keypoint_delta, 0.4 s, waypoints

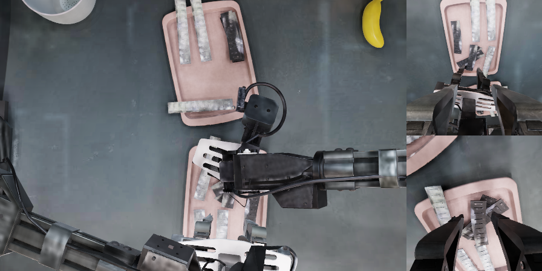R 31 822 -21, -1 100 0, 94 1 -34, 34. L 14 674 -97, 2 96 26, -99 -1 10, 46. Camera 854, -3 100 5, 100 3 0

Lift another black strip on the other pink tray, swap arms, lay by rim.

R499508504511500499502498501 L500500500496500500504500500
